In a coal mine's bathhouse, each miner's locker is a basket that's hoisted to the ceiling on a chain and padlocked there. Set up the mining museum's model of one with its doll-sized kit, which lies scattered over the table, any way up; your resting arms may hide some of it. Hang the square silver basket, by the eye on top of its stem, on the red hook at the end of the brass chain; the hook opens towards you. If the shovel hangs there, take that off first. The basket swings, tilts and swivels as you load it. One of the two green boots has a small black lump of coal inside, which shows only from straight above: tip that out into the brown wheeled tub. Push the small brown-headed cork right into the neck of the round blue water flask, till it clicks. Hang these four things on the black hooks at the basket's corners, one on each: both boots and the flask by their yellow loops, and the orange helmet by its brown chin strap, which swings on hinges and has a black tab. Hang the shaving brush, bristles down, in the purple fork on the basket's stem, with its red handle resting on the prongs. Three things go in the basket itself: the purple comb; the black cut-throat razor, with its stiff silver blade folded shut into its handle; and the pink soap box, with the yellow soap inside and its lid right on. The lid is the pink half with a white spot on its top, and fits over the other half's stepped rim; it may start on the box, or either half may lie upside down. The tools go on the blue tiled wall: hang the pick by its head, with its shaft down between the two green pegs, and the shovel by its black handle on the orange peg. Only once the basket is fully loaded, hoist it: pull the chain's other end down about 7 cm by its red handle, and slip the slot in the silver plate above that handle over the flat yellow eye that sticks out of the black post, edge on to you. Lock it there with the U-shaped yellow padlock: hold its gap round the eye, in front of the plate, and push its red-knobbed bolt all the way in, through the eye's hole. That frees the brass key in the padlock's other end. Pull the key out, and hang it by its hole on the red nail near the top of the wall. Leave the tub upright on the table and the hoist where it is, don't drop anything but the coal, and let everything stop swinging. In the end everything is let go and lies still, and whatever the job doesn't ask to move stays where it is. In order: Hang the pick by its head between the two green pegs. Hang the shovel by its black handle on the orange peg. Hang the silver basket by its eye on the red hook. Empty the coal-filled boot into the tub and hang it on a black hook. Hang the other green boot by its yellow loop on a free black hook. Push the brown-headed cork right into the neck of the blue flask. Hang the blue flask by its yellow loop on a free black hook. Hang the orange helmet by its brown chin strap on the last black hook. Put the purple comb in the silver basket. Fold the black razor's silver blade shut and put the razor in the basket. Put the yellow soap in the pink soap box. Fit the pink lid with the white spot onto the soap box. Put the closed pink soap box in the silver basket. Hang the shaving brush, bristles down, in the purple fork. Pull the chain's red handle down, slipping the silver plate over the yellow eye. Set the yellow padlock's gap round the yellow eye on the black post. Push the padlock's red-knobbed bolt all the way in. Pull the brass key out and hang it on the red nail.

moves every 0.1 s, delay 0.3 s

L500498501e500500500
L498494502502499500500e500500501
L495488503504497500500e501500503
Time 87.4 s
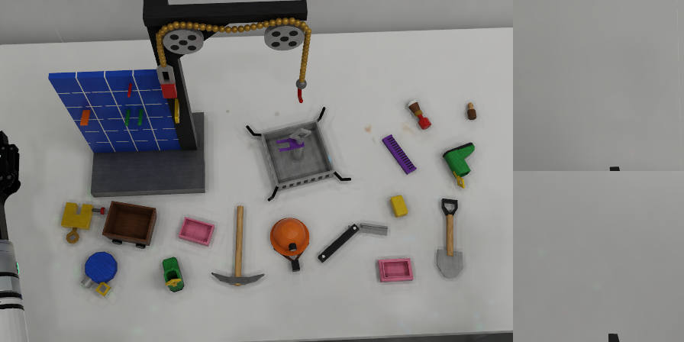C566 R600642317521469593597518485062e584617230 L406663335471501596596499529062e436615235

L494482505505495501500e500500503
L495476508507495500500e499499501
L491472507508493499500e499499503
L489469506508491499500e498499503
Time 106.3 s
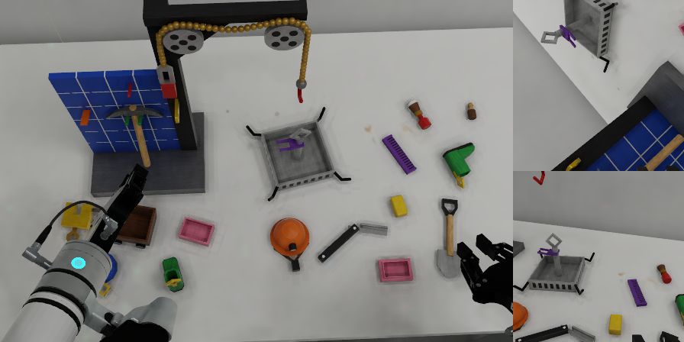C566 R564675303468553578594505534021e616593211 L459665324521546586445578471017e425582275

R498521490494521499500 L495498488482490470500
R495521492494521500500 L496498487481489471500
R496521492494519497500 L496498488480489472500
R496511496496512499500e482510508 L497499488479489472500
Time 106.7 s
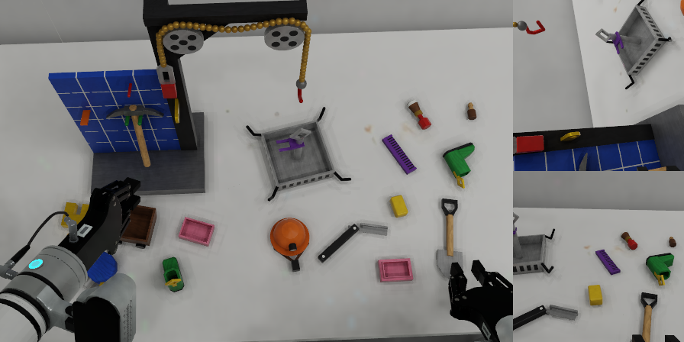C566 R564684298493560580600503507021e592602195 L459665318534552579494585447017e415575272

R497503500499505501500e505505508 L495499489479489473500
R502500501 L495499488478489475500
L496499487477489476500
L496498488475488477500
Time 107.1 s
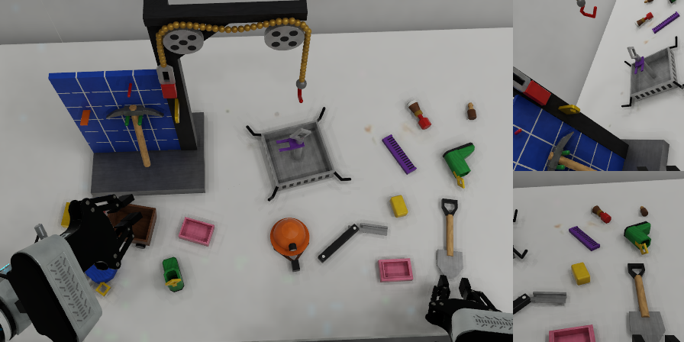C566 R562691295510565576599501486021e576606194 L459664312546556569539558428017e408569269

Re512502506 L497498488475488478500
Re512502506 L498498495487494488500
L499500499498500498500
hold
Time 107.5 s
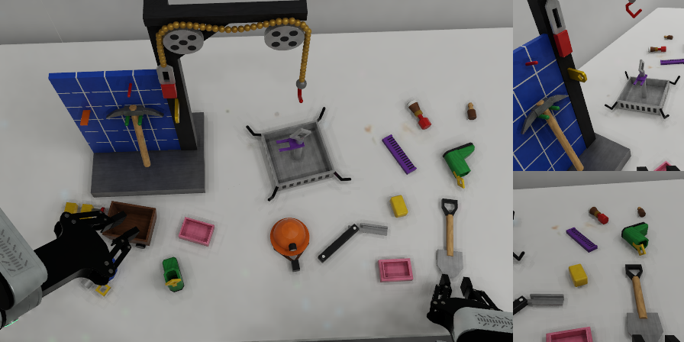C566 R563691295510565576599501485021e578607195 L458664307556559558567509426017e406565267

hold
hold
hold
hold
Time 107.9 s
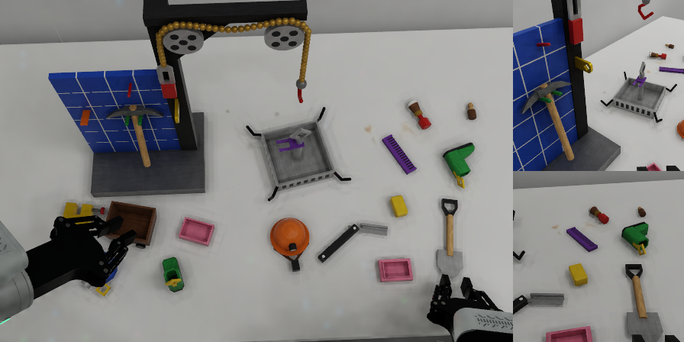C566 R563691295510565576599501486021e581607196 L458663306558559556569500428017e406564267

hold
hold
hold
R502501510
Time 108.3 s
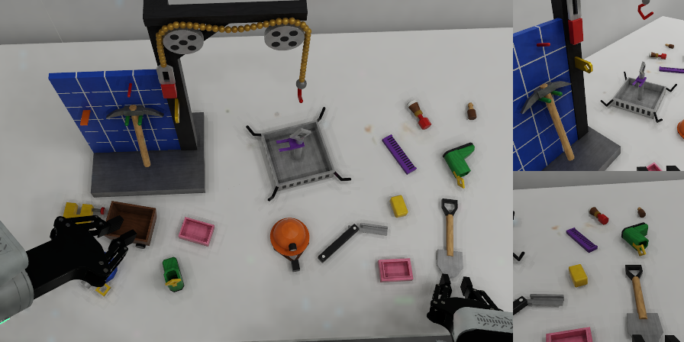C566 R563691295511565576599501486021e581608197 L458664306558559556569500428017e406564267

R504502520
R505500527501499500500
R502500525e515510524
R502501518e516508522
R502502514
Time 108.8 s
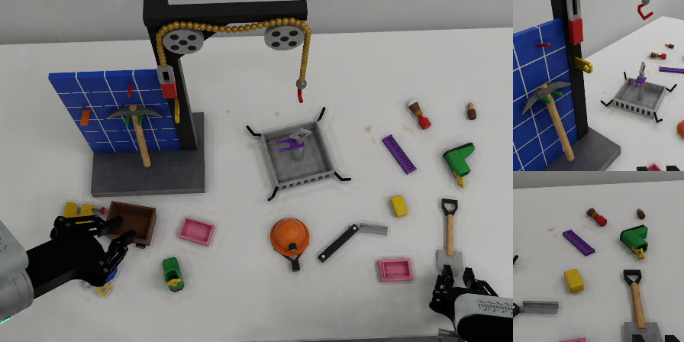C566 R564691300511565575599500486021e582609200 L458663306558559556569500428017e406564267

R502504512
R502503512
R500501509e509503515
R499502507e510503515
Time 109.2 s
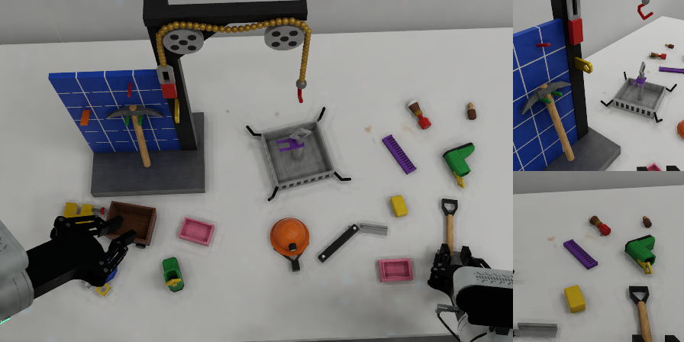C566 R565692307510564576599500487021e586612207 L458663306558559556569500428017e406564267

R502503506
R502504506
R501504506
R500503505
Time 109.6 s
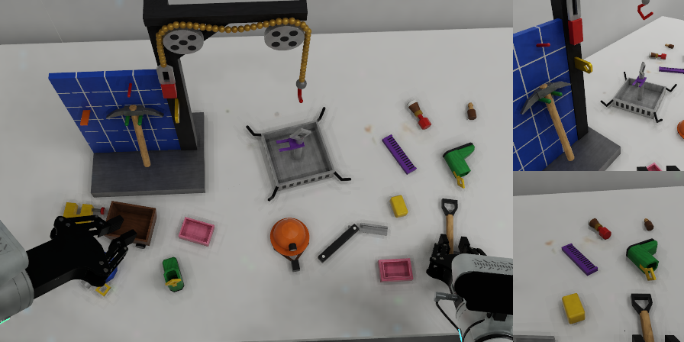C566 R565693310510564576599501487021e588613212 L458663306558559556569500428017e406564267

R498500503e505501508
R499499502e506500507
R501500501500500499479
R501501501500500499479
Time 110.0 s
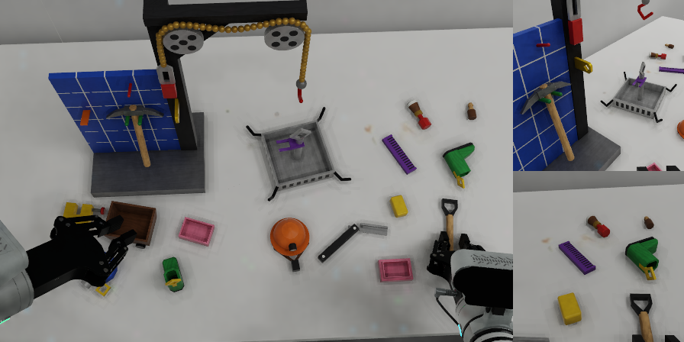C566 R565695312510564576599501486021e588614215 L458663306558559556569500428017e406564267

R499500501500500500490
R499500501500500501493
R499500501500500501493
R499500501500500500493
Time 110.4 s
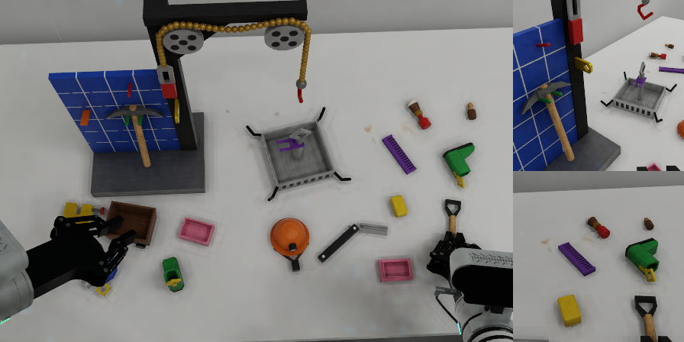C566 R566695312510564576599500487008e589614216 L458663306558559556569500428017e406564267

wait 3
R500488500 L510496503490497497507
R499476500500499500493 L521493506481493493507
R493472500500492501493 L531487509477488492505
R489475500500486501493e537484505 L534487506475483492500
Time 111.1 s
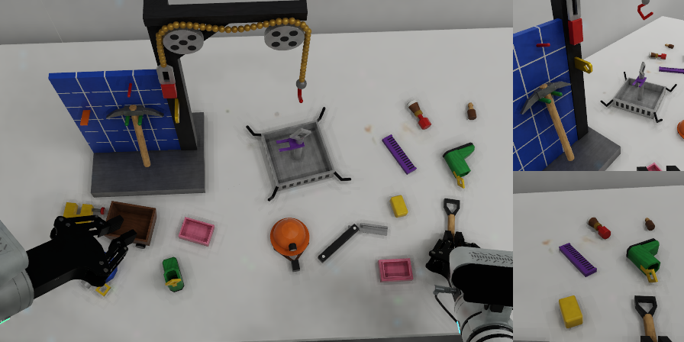C566 R565694312510564576599500487008e590613216 L458664305558560555570497429018e407562268

R485479502501480501493e542481512 L538485505474480493500
R482482503503477500493 L537486504473479494500
R482484503504476500493 L539485503474478494500
R480484502504476500493 L537486503475477495500
